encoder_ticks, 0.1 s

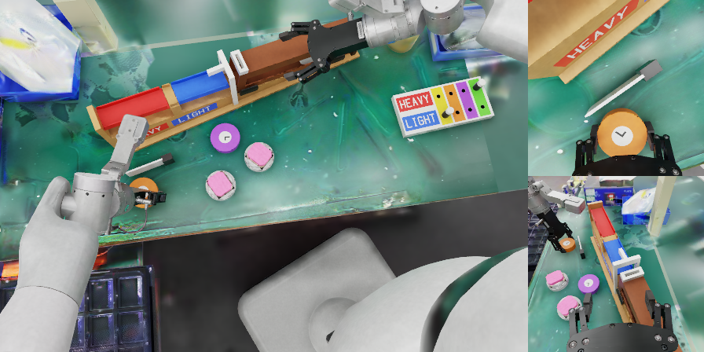R joints 58 64 -72 -93 62 10 35, 500 -124 196, 39 82 -42, 90 -43 1, 70. L joints -92 46 123 -85 -86 42 -7, 474 239 19, 20 -17 -97, -67 -74 -1, 61. Camera 192 124 948, 19 -12 -97, -53 -85 0
2711,2772,1226,985,2750,2161,2450,70,1005,2573,3448,1086,1067,2531,1965,61

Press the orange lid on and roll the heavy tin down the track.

2711,2772,1226,985,2750,2161,2450,71,986,2582,3445,1073,1063,2547,1964,50
